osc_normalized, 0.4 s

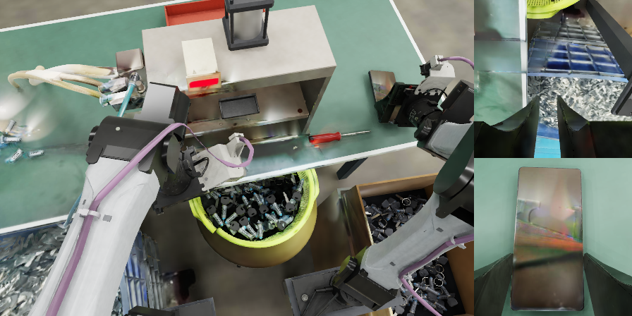R 384 -451 25, 86 -7 -50, -17 -98 -14, 74. L 227 110 161, 4 -14 -99, -99 -11 -2, 18. Camera 58 26 729, 36 -8 -93, -22 -98 0

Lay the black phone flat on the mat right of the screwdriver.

[0.153, -0.167, -0.163, -0.079, -0.138, -0.004, -0.45, -0.051, -0.119, -0.185, 0.056, 0.070, -0.351, 0.61]
